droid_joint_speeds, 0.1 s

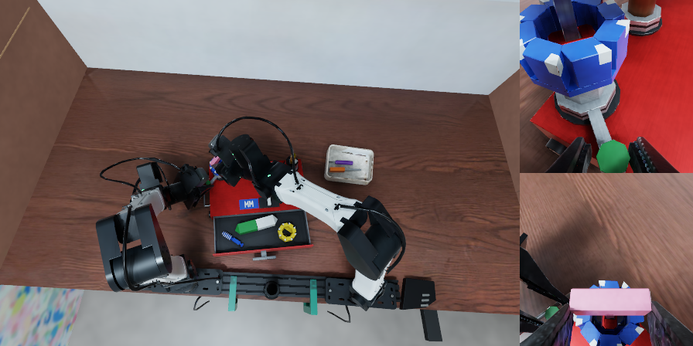R joints 51 110 78 -6 -7 -7, 330 182 165, 40 68 -61, 87 -50 2, 45. L joints 22 89 31 -12 58 66, 290 225 78, 51 -69 -52, -80 -60 0, 20. Camera -15 52 931, 38 1 -92, 7 -100 1

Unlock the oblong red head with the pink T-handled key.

[-0.16, 0.08, 0.13, -0.11, -0.47, -0.39, 1.00, 0.04, 0.13, 0.11, 0.00, 0.04, 0.03, 0.80]
